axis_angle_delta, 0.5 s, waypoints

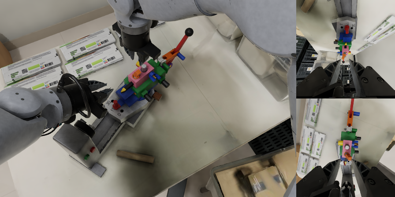R 495 -141 241, 1 -1 -100, -94 -35 -1, 29. L 457 -38 240, 27 -76 -60, 94 34 0, 23. Camera 117 23 809, 41 -21 -89, -47 -89 0

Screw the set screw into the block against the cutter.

right position: 0.1 0.6 -0.2; rotation: 0.28 0.95 0.14 0.4; gripper: 3.1
left rotation: -0.57 0.25 0.78 0.3; gripper: 2.3
